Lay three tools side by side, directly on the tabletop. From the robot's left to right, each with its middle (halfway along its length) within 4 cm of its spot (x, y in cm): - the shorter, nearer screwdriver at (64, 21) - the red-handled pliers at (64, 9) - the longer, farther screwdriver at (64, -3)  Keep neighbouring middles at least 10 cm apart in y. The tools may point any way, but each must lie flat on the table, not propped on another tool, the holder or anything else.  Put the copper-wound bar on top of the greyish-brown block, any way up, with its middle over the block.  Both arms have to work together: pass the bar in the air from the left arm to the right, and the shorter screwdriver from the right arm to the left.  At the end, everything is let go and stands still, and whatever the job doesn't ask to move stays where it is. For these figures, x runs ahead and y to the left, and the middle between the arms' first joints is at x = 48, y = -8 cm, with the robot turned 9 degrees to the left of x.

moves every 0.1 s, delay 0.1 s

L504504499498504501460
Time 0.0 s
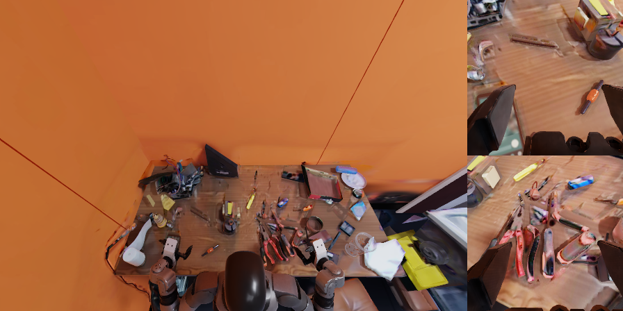C549 R572726308464556575591506540082e572725249 L429730314526560576595500468082e438727248

L509509497497507502460
L518520494493516504470
L525529491491523507489
L529538490489529509500e497483483
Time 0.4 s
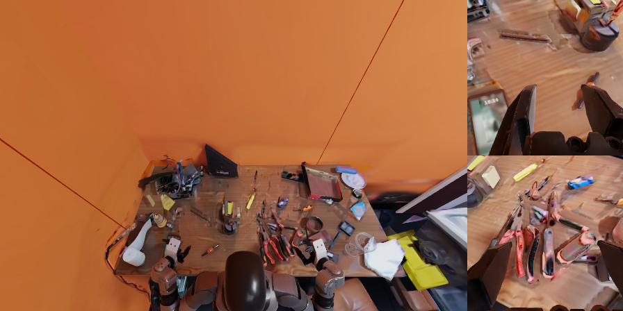C549 R572726308464556575591506540082e572725249 L434736313534566567589500454039e438726246

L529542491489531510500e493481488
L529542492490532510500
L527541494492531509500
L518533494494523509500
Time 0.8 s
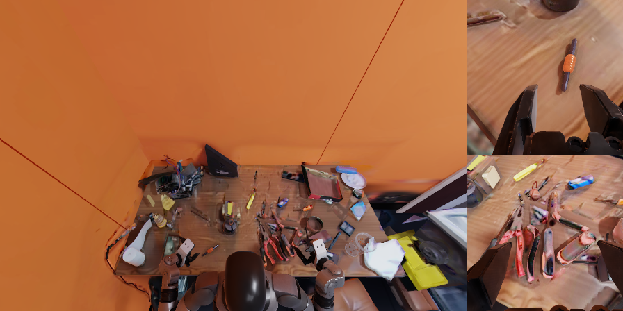C549 R572726308464556575591506540082e572725249 L445750311546578542566502425039e436721243

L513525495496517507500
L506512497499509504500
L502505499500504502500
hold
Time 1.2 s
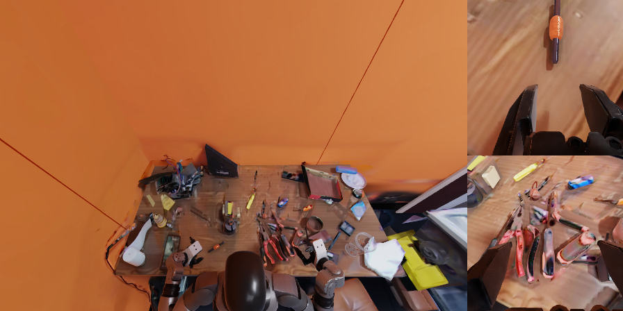C549 R572726308464556575591506540082e572725249 L449757309547582532555502416039e434720245

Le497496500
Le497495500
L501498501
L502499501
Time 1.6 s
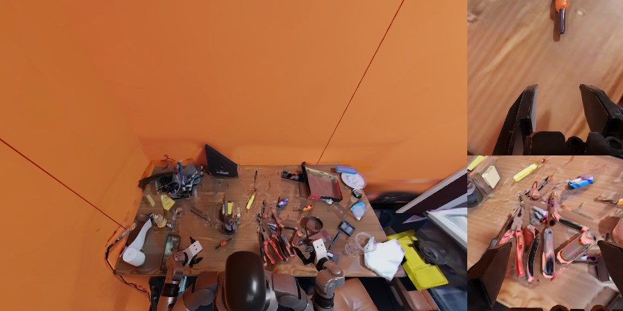C549 R572726308464556575591506540082e572725249 L449757310546583533555503416039e434719245

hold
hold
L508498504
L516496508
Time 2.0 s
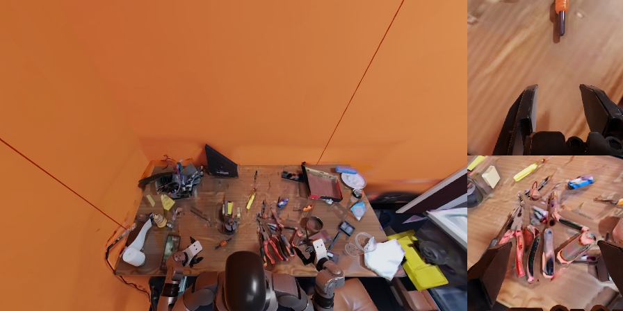C549 R572726308464556575591506540082e572725249 L450757310546583533555503416039e433720247

L532497516
L544499522
L541504517
L532509508496500501500
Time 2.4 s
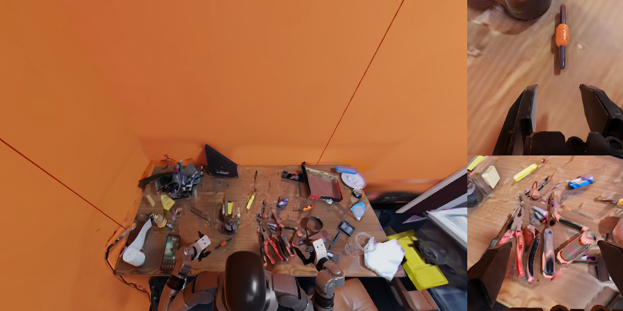C549 R572726308464556575591506540082e572725249 L463754318546581535554505416039e432723254

L516509501496500501500
L507505499
L501503499
hold
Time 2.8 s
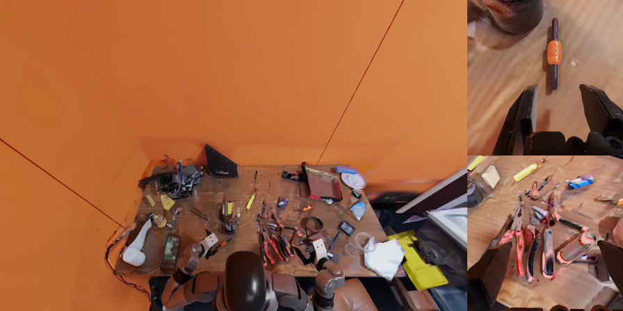C549 R572726308464556575591506540082e572725249 L466757318546583532554502416039e432725260

hold
hold
hold
L502504503
L505508505
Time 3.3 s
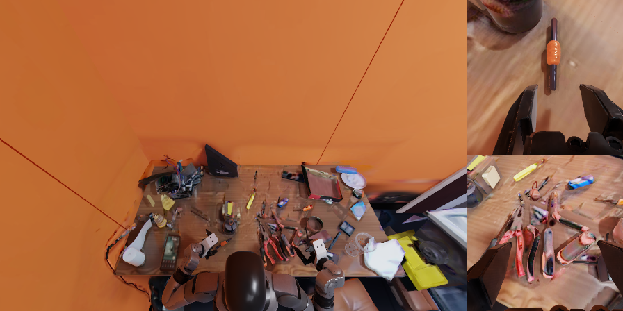C549 R572726308464556575591506540082e572725249 L467757318546583532554502416039e433726261

L508515508
L511519509500499500500
L508522506
L505521503
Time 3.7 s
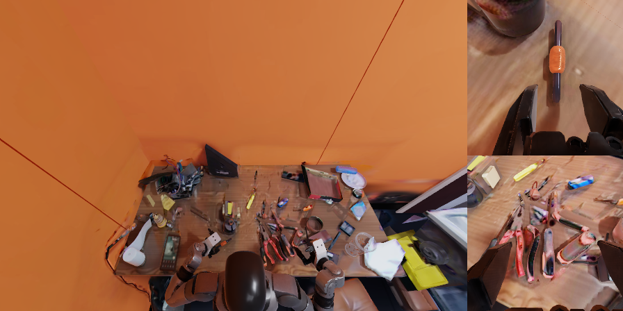C549 R572726308464556575591506540082e572725249 L470763321546583532555502417039e435728262

L501517501
L501513500
L500507500
L500503500
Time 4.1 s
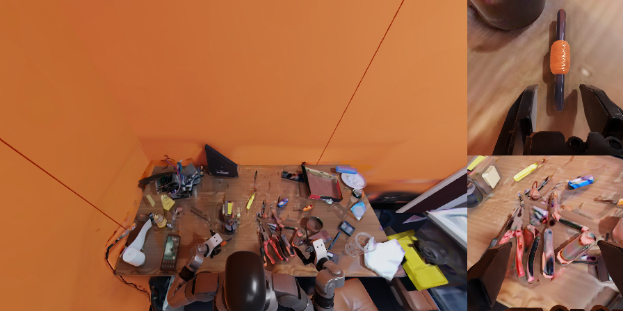C549 R572726308464556575591506540082e572725249 L470768321546583532555502417039e436730262

L500501500500500500461
L500500499500500500461
L500500499500500500476
L501500499500500500492
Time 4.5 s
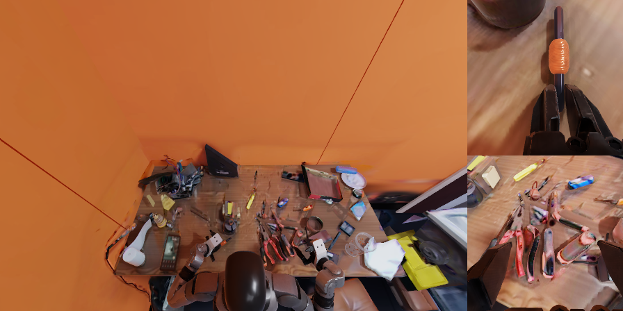C549 R572726308464556575591506540082e572725249 L470768321545583532555502417009e436730262

L501500500500501500492
L501500500500501500493
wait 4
R495497502500496498460 L499494500
R489495504501492497460 L499489500
R475490509501483492470 L501475501
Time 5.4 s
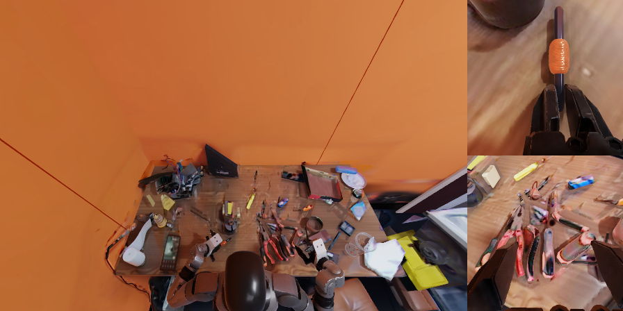C549 R572726309462556574590504543050e573724251 L470767321545584532555503416009e435729263

R464486513502476490489 L503463502502501500493
R456485516503470487500 L507454504504507502493
R453488515504469488500e518479529 L511450506506513503493
R451492515505468488500e515479530 L518449510509519504493
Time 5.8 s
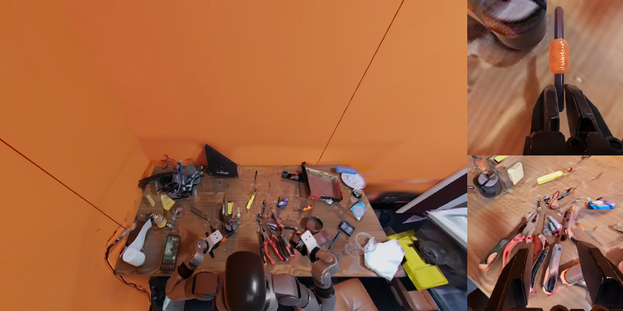C549 R559720316450560562572489568039e578719260 L472752324545583534548510413009e433725272

R448494515506467488500 L522450512510522504493
R448497517508467490500 L529457515510524504493
R450501517508468490500 L533463518510524504493
R453506517509469491500 L539478523510524503493
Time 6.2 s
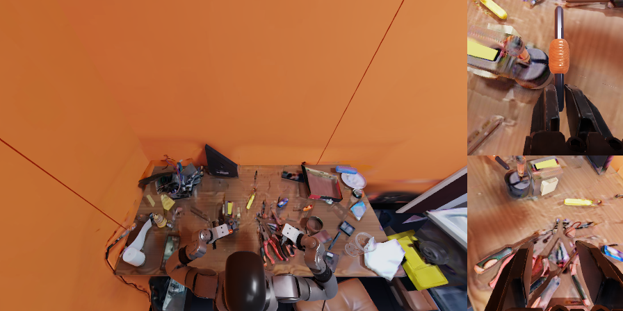C549 R541717323437562546537472589039e581713272 L484733331551579533520526406009e433717289

R455508516509470492500 L541489528510524502493
R466509513508478494500 L540497524508520501493
R476507510506484495500e497493518 L536496522509515501493
R489504506503492497500e499494508 L525495511506508500493
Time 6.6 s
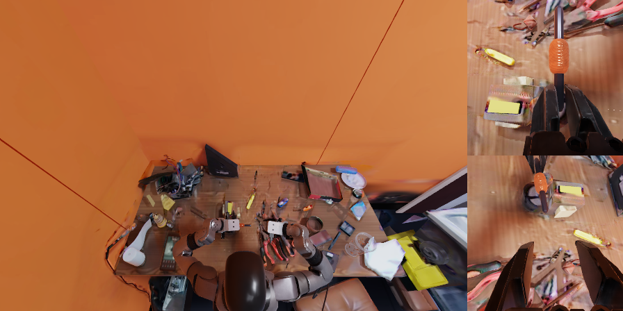C549 R528719328430564531507463593039e580711282 L500729337558577526495536407009e439713300

R495500504502497499500 L516492506504503500493
R498498502 L507493504
R499496502 L503493504
R499496502 L501495504
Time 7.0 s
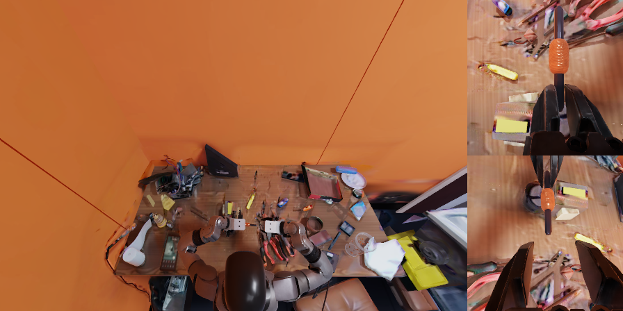C549 R527720329430565530505462593039e580710283 L504729338558578526491537407008e442712303

R499496502 L501494504503499499493
R500496502 L501494504503499499493
R500497501 L501494504
R500498501 L501495504
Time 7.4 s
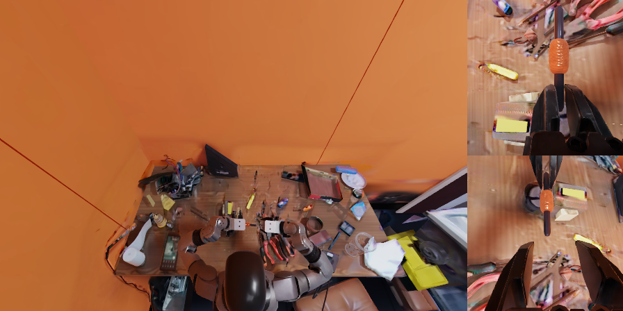C549 R527720329430565531505462592039e580710283 L504729338558577527492538408008e442712303

L501496503
L500497502
L500498501
hold
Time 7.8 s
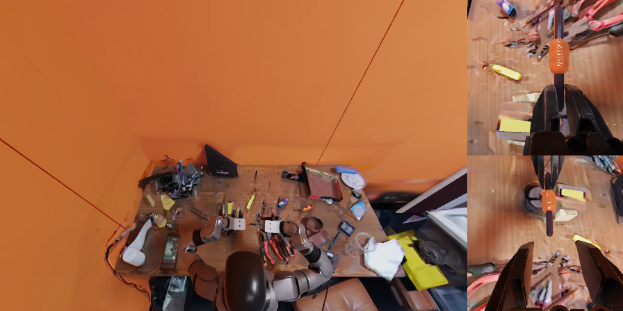C549 R527719329430565531505461592039e580710283 L504727339558576528492539408008e443712303

hold
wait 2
R496503501
R492506502
R485513503
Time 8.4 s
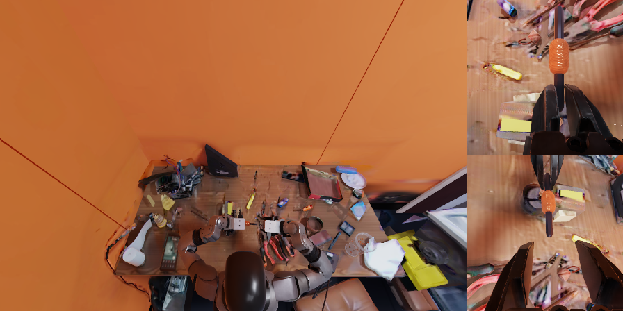C549 R526720329430564531505461592039e579711284 L504727339558576528492539408008e443712303

R481517505
R480519505
R483519505
R488516504
